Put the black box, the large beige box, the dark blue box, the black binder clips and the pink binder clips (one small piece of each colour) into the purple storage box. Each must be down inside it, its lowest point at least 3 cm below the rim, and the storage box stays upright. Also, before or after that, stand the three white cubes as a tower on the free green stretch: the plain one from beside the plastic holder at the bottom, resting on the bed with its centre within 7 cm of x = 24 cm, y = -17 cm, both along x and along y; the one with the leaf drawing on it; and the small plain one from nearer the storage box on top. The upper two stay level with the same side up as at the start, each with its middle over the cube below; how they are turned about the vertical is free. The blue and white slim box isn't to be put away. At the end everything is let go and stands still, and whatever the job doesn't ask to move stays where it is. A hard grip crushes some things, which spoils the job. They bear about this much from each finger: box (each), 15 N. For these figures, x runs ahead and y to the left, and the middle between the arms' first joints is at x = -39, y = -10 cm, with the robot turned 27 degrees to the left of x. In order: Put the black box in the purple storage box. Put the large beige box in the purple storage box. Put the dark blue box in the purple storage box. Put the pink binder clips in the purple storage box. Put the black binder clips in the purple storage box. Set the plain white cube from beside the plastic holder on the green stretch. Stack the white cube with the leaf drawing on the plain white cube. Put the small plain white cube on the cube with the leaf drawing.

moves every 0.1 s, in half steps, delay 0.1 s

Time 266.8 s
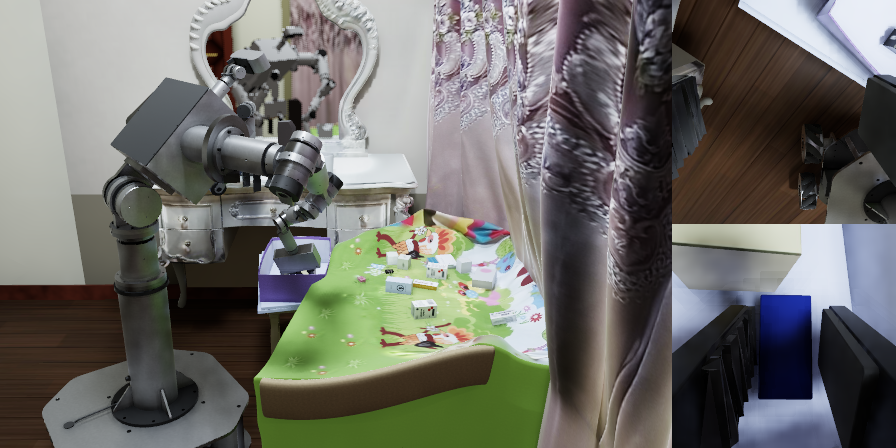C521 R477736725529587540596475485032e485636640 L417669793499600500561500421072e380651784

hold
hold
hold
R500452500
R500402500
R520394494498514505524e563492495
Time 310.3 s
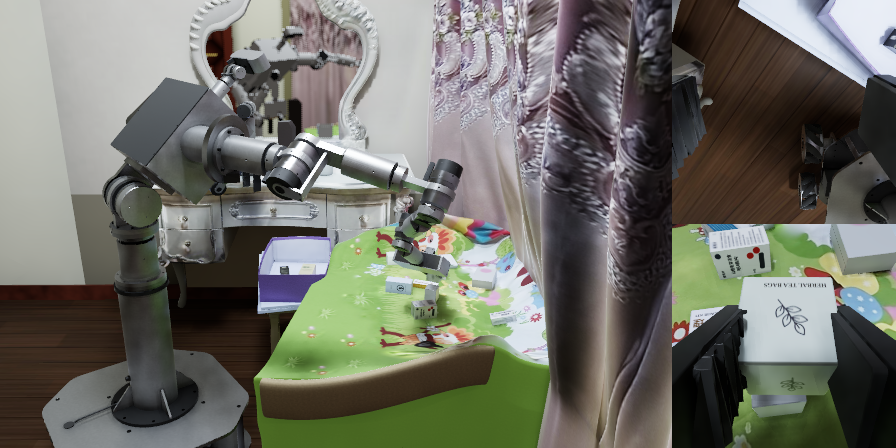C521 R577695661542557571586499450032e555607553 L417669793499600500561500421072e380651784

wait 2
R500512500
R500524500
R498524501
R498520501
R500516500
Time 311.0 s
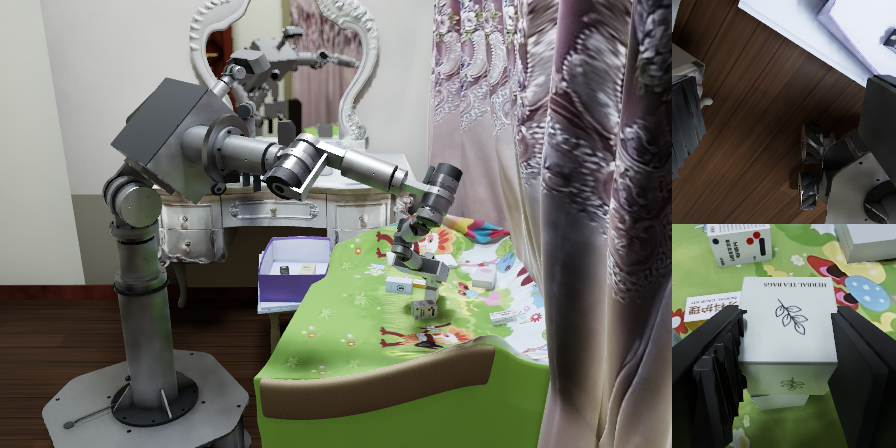C521 R576700661541557571587499450032e554609554 L417669793499600500561500421072e380651784

R499512498
R499506498
R500502500500500500521
R500502500500500500521
hold
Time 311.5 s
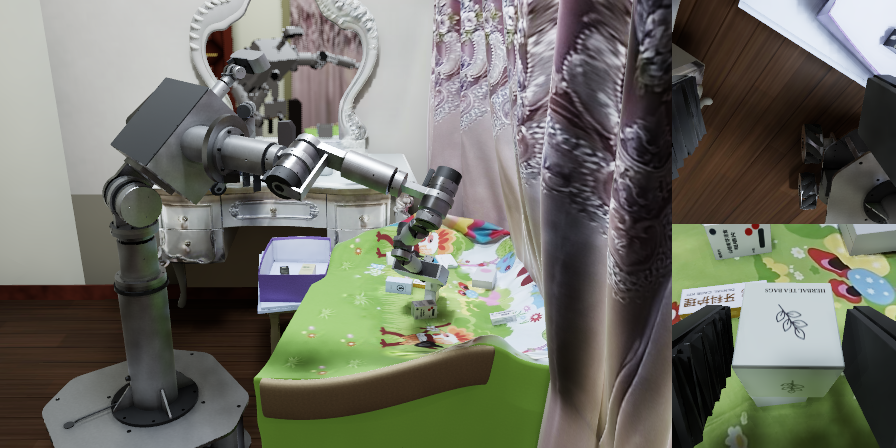C521 R576702661541557571587499450053e554610554 L417669793499600500561500421072e380651784

hold
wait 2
R500450500
R500402500
R493392522493486504515
R490394541487472505515
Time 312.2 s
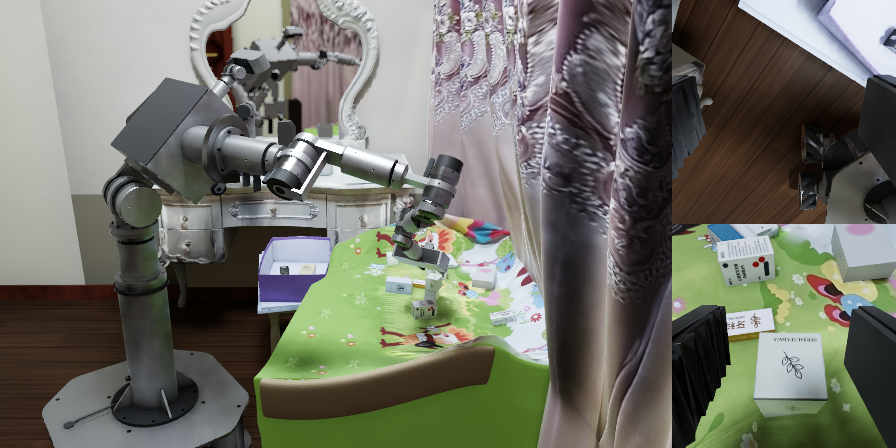C521 R574688662537560571589499455065e555603552 L417669793499600500561500421072e380651784

R486394561488470506500
R481392577488468506500
R481422559494478505500
R486460530500490504500e504492512
R499490507
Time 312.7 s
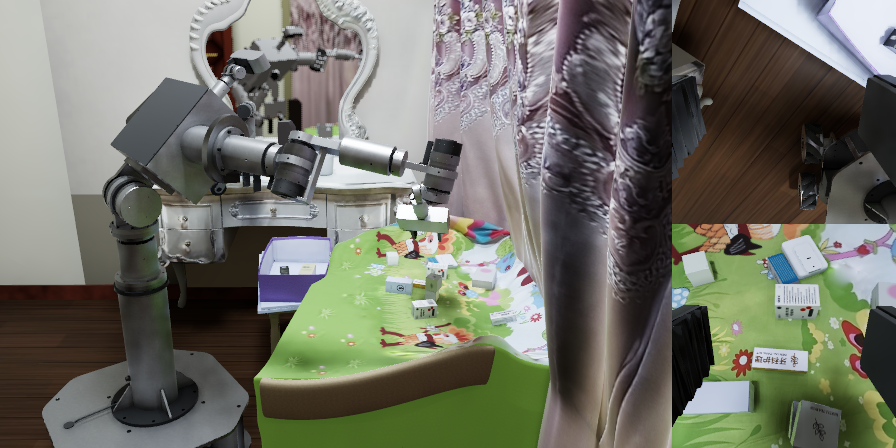C521 R571669674521567571596499473068e556596552 L417669793499600500561500421072e380651784

R502494504
hold
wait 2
R504502507e501504506
R511508526499498498500e506512524
R518514549497494495500e507524546
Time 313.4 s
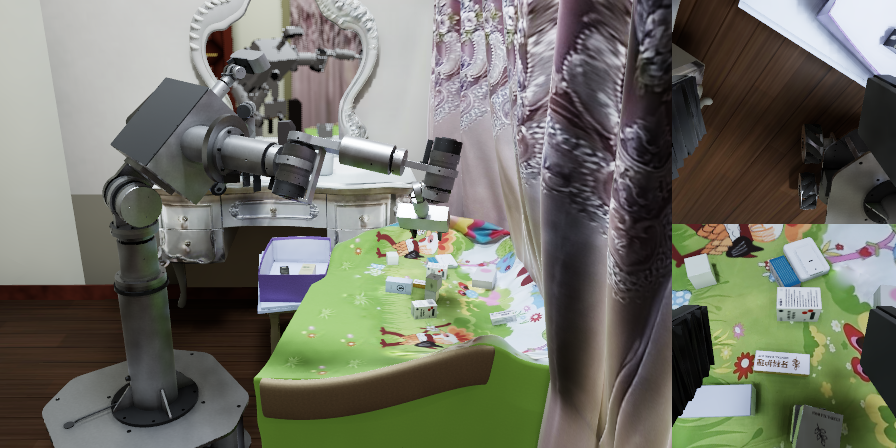C521 R572670675521567571596498473068e557597555 L417669793499600500561500421072e380651784

R519520573499492494500e509536567
R518528592498492496500e505544585
R508534604496492497500e499550599
R495540613496492497500e488554609
R479548614496490500500e478554615
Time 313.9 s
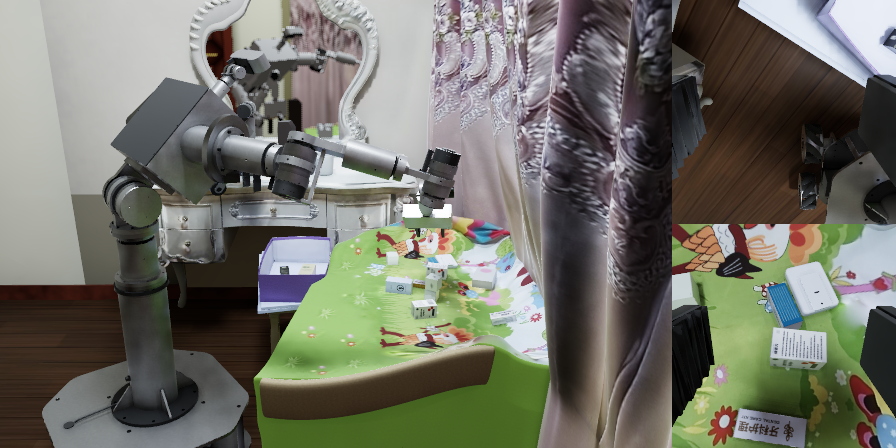C521 R577678701520568570598492481068e556609578 L417669793499600500561500421072e380651784

R463554613495488503500e466554618
R446560606494488505500e455550615
R430562596493488508500e447544608
R421562578493488508500e443536594
R419558566493488508500e442530581
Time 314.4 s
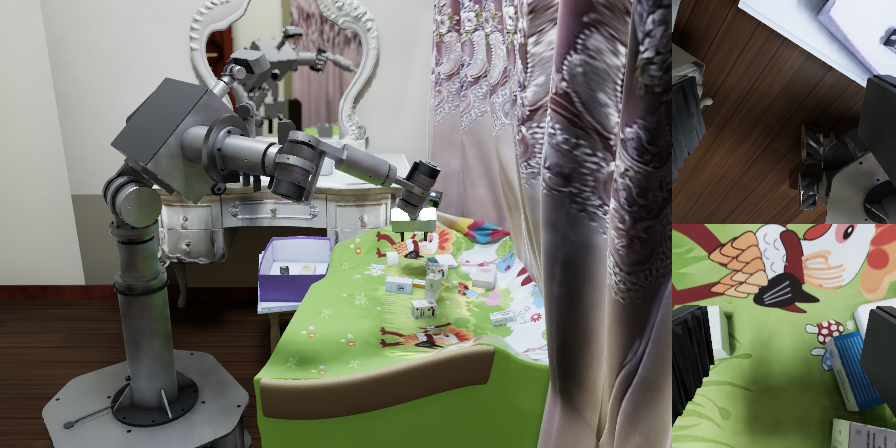C521 R563694727509573567600495492068e546621606 L417669793499600500561500421072e380651784

R426548549493490508500e449522564
R439536534495494507500e460516545
R462520517497496504500e479508524
R484506508e493502508
R496500502
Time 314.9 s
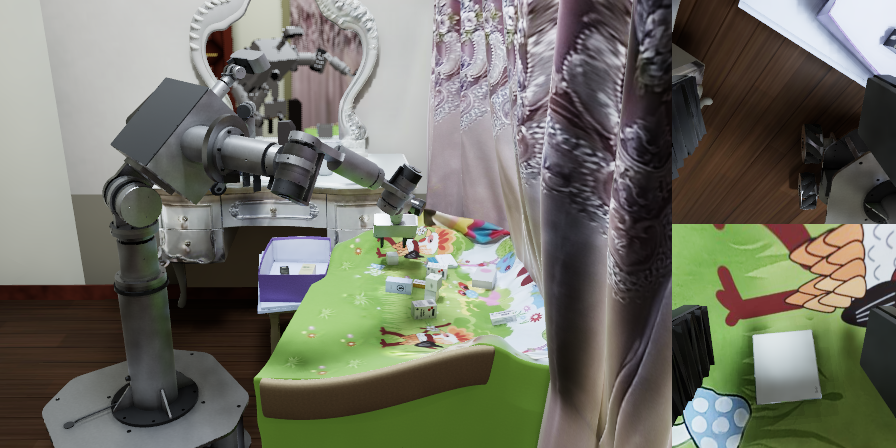C521 R550702735501576564600500498068e537625618 L417669793499600500561500421072e380651784

hold
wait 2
R500512500500498500495
R502524499500498500495
R501530497500500500495
R497528499500498500495
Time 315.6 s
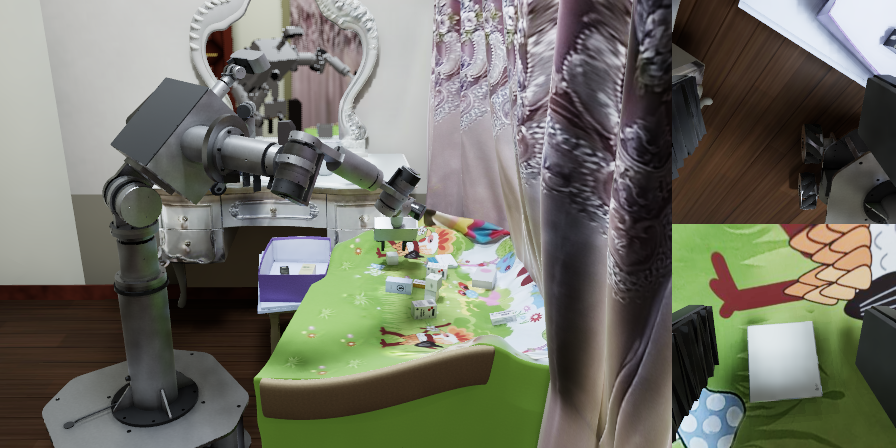C521 R551706735501576564600499499062e535627619 L417669793499600500561500421072e380651784

R499528498500498500495
R501530497500500500495
R499528498498500501495
R499520498499500503495
R498514501501500502495
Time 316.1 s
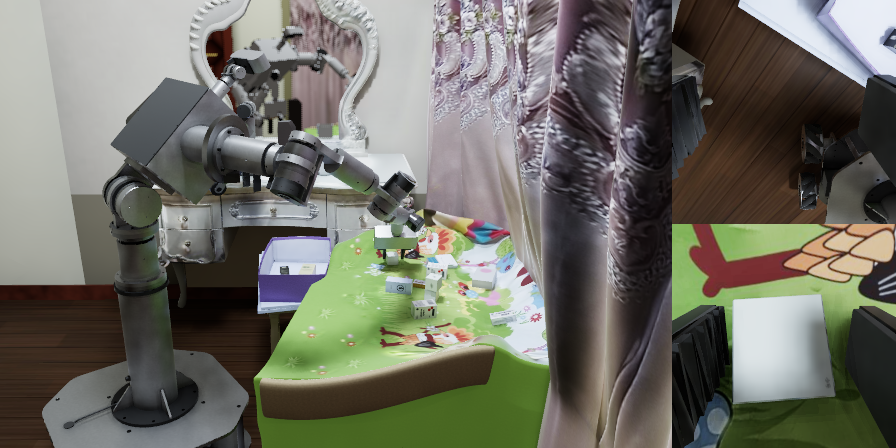C521 R551713734500577564600499500053e531630622 L417669793499600500561500421072e380651784

R498508501500500500495
R498502501500500500495
R500500500500500500495
R500500500500500500495
R500500500500500500495
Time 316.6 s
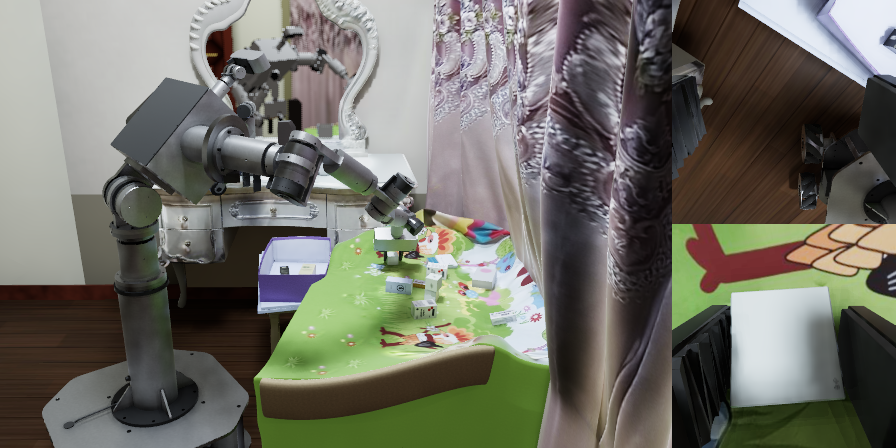C521 R551714734500576564600500500043e530630622 L417669793499600500561500421072e380651784

R500500500500500500495
R500500500500500500495
R502500499500500500495
R500500500500500500495
R500500500500500500495
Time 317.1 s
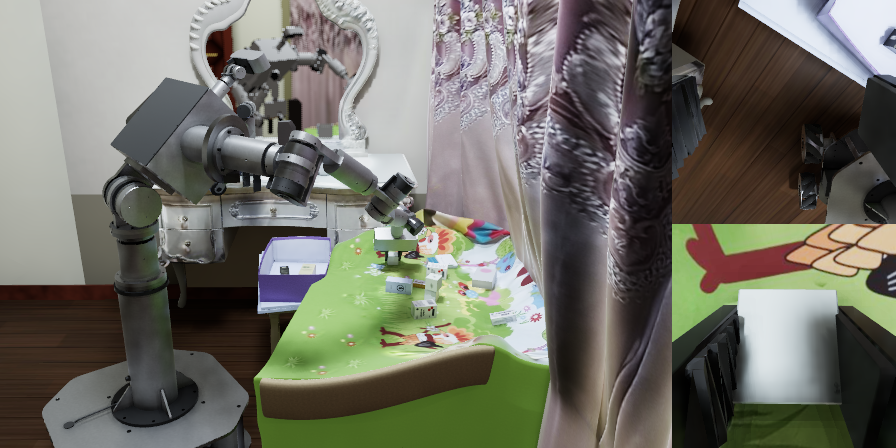C521 R551714734500576564600500500033e530630622 L417669793499600500561500421072e380651784

R500500500500500500495
R500500500500500500495
hold
hold
R500452500500500500509
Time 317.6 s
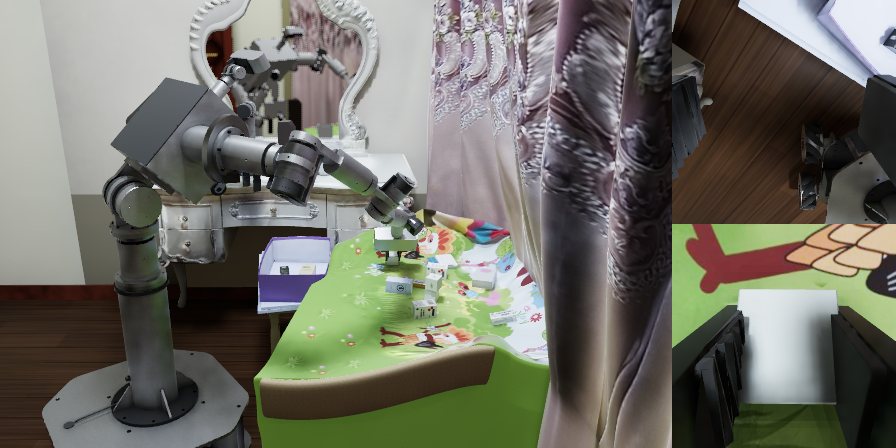C521 R551714734500576564600500500032e531629622 L417669793499600500561500421072e380651784

R500404500
R506390499
R507386501
R504436500
R504480503
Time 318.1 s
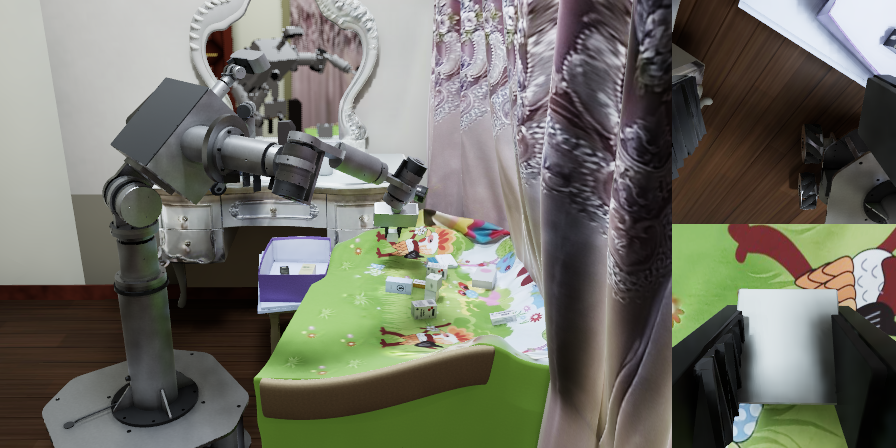C521 R550691735499576565600501500032e541620617 L417669793499600500561500421072e380651784

hold
hold
hold
R510500493e506500490
R533500472501504497500e520498469
R562500441503510496500e537496436
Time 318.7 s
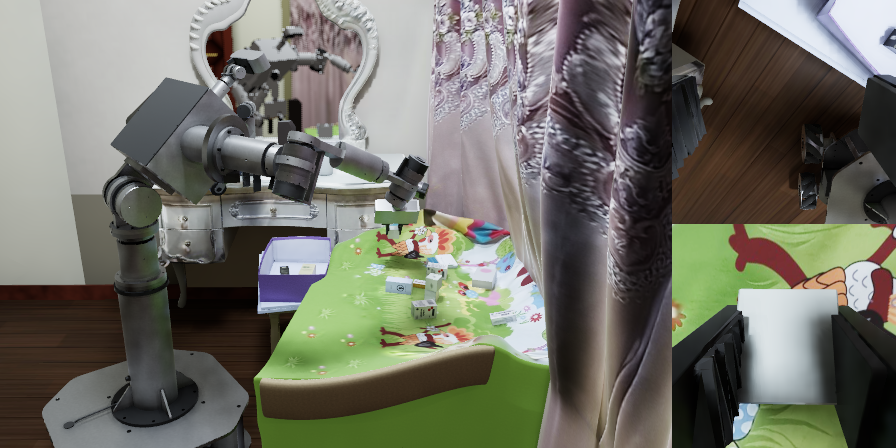C521 R552690734500576565600500500032e543619613 L417669793499600500561500421072e380651784

R584500410503514496500e549492408
R587500384503514496500e552484386
R586498360501516497500e549472367
R572496347499516498500e539462361
R556492341497514499500e528452360
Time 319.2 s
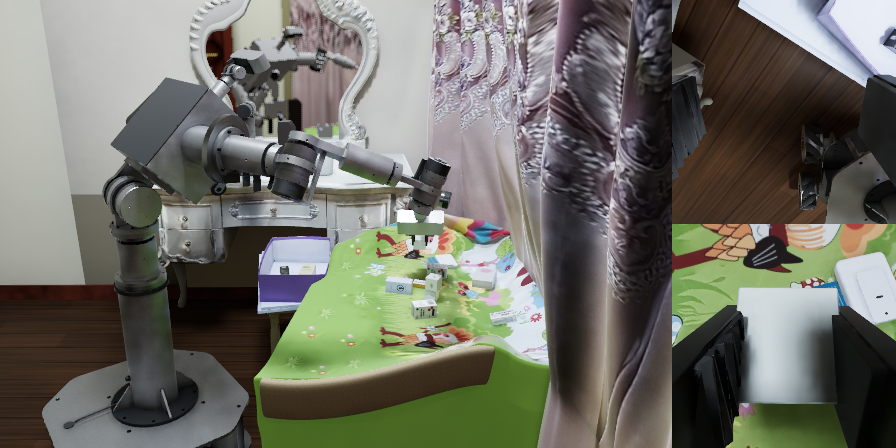C521 R574689701512574566599497485032e555613584 L417669793499600500561500421072e380651784

R536492345496514502500e513446368
R522490354496514502500e502442380
R505492377497510504500e493446403
R498492407497506504500e491456429
R497496445e493474461
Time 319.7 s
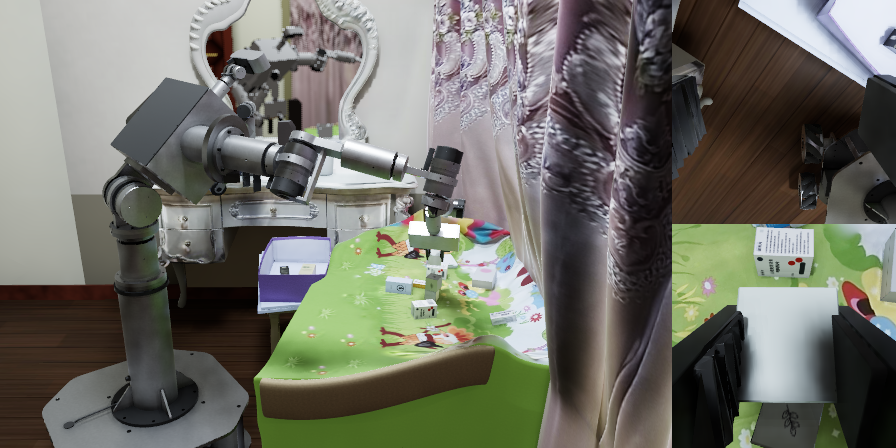C521 R578686666516576563597500475032e557601556 L417669793499600500561500421072e380651784

R501498479e497490486
R500500496
hold
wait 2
R500512500
R500524500
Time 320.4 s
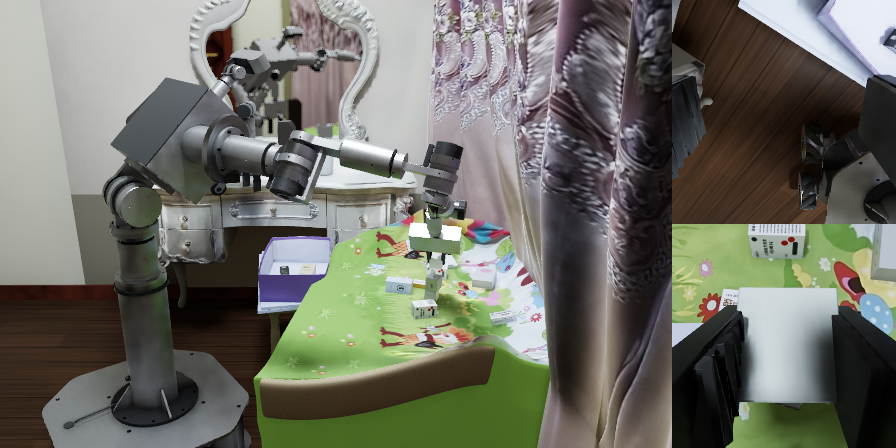C521 R578686664516576563597500475032e556598552 L417669793499600500561500421072e380651784

R497528499
R500526500
R500522500
R499518498
R500512500
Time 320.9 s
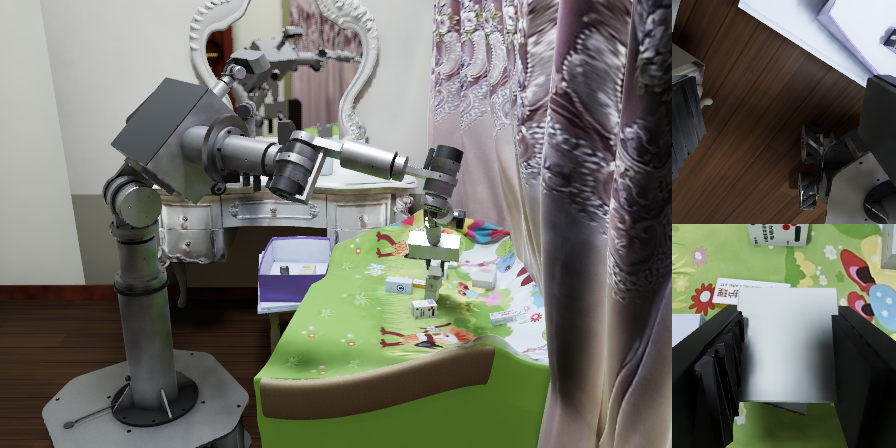C521 R578692664516576563597500475032e556600554 L417669793499600500561500421072e380651784

R500508500
R500504500500502500521
R500500500500502500521
hold
hold
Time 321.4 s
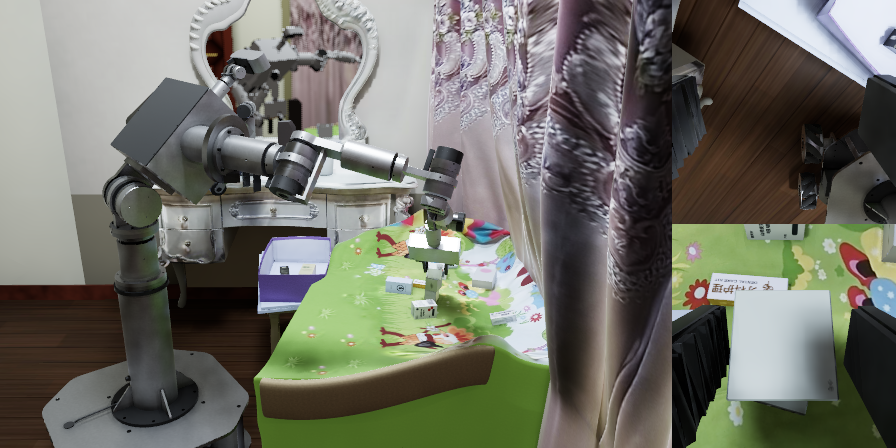C521 R578694663517576562596500474053e556601554 L417669793499600500561500421072e380651784

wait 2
R500452500
R500404500
R502386504502500499519
R505386502502500499519
R504434503
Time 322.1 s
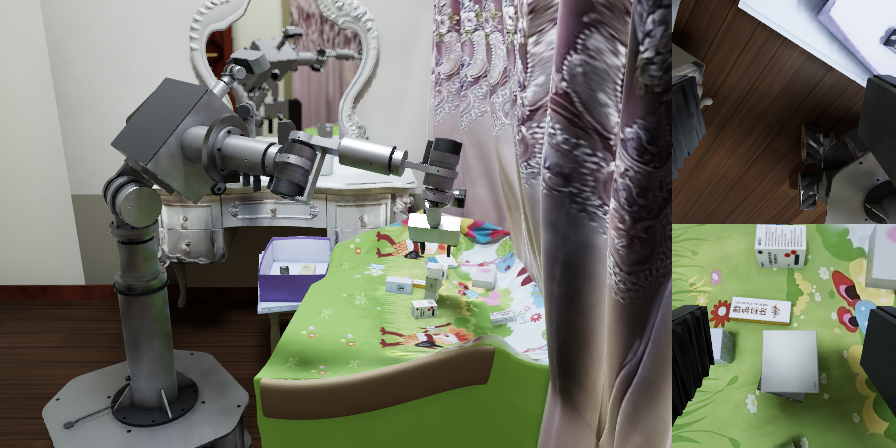C521 R577676663516577562597500474070e556595550 L417669793499600500561500421072e380651784

R504482503
hold
hold
hold
hold
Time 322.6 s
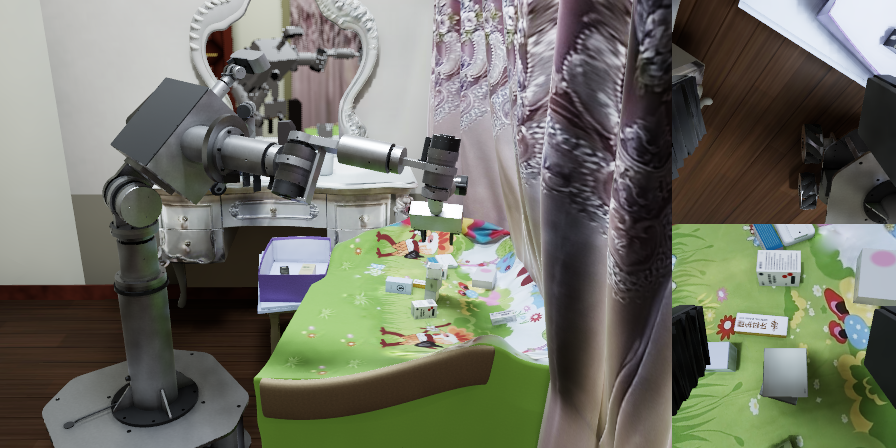C521 R578669664517576563597500474072e555593548 L417669793499600500561500421072e380651784

hold
hold
hold
hold
hold
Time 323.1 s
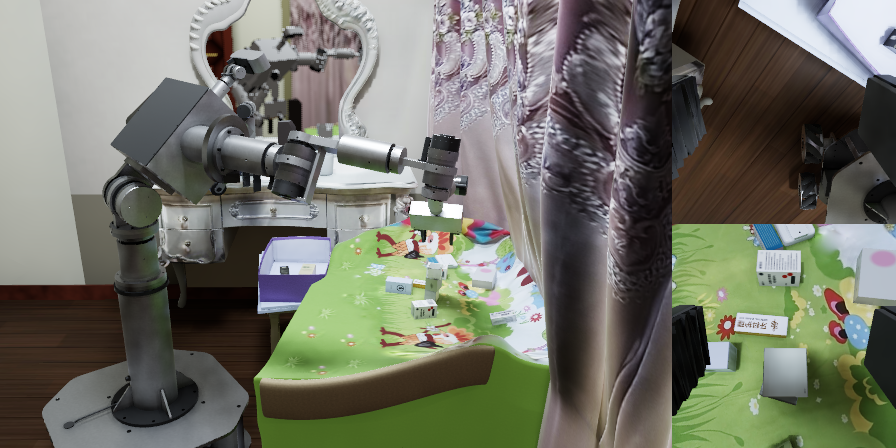C521 R578669664517576563597500474072e555593548 L417669793499600500561500421072e380651784

hold
hold
hold
hold
